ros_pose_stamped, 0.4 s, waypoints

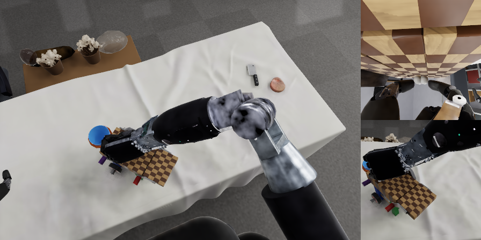R 421 72 137, 68 46 -57, -57 82 -1, 22, tips 27 20 143, 16 64 141, 2 26 75, -14 30 76, -32 34 79. L 474 379 134, 79 -13 -60, 61 5 79, 34, tips -16 19 141, -5 77 137, 6 33 70, 22 35 69, 39 39 70. Camera 125 -7 764, 41 -18 -89, -39 -92 1
right_pose: {position: {x: 0.4206, y: 0.0717, z: 0.1368}, orientation: {x: -0.267, y: 0.845, z: 0.134, w: 0.444}}
right_gripper: {position: 0.0215}
right_thumb: {thumb_x: 0.0274, thumb_y: 0.0203, thumb_z: 0.1428}
right_index: {index_x: 0.0162, index_y: 0.0639, index_z: 0.1408}
right_middle: {middle_x: 0.0018, middle_y: 0.0264, middle_z: 0.0746}
right_ring: {ring_x: -0.0144, ring_y: 0.0297, ring_z: 0.0761}
right_little: {little_x: -0.0317, little_y: 0.0335, little_z: 0.0787}
left_pose: {position: {x: 0.4743, y: 0.3785, z: 0.1336}, orientation: {x: 0.638, y: 0.626, z: 0.264, w: 0.361}}
left_gripper: {position: 0.0340}
left_thumb: {thumb_x: -0.0156, thumb_y: 0.0195, thumb_z: 0.1412}
left_index: {index_x: -0.0054, index_y: 0.0768, index_z: 0.1369}
left_middle: {middle_x: 0.0057, middle_y: 0.0330, middle_z: 0.0695}
left_ring: {ring_x: 0.0221, ring_y: 0.0346, ring_z: 0.0686}
left_little: {little_x: 0.0387, little_y: 0.0388, little_z: 0.0695}

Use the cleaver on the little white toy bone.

right_pose: {position: {x: 0.4206, y: 0.0717, z: 0.1408}, orientation: {x: -0.264, y: 0.846, z: 0.132, w: 0.444}}
right_gripper: {position: 0.0299}
left_pose: {position: {x: 0.4746, y: 0.3777, z: 0.1344}, orientation: {x: 0.638, y: 0.625, z: 0.265, w: 0.363}}
left_gripper: {position: 0.0402}
left_thumb: {thumb_x: -0.0156, thumb_y: 0.0205, thumb_z: 0.1410}
left_index: {index_x: -0.0054, index_y: 0.0763, index_z: 0.1368}
